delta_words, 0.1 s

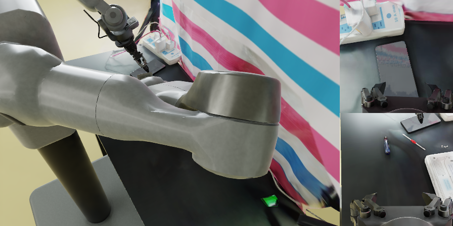R -91 725 601, -17 84 52, 95 0 32, 88. L -119 810 946, 32 93 18, 51 -1 -86, 77. Camera 867, 0 77 64, 100 0 0

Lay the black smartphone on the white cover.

R right 0 tipaway 0 open 1 L right 2 away 6 ccw 4 tipleft 1 open 12
